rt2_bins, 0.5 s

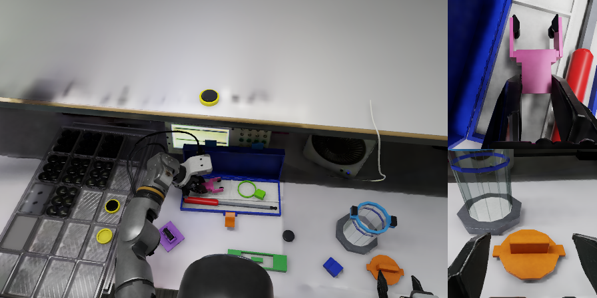R 190 -379 63, 96 -5 -26, -5 -100 -1, 69. L 393 101 34, 15 -57 -81, -95 -30 3, 22. Camera -23 10 820, 57 5 -82, 10 -99 1

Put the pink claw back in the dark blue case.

0 128 128 128 128 128 128 36 127 128 123 127 130 129 148
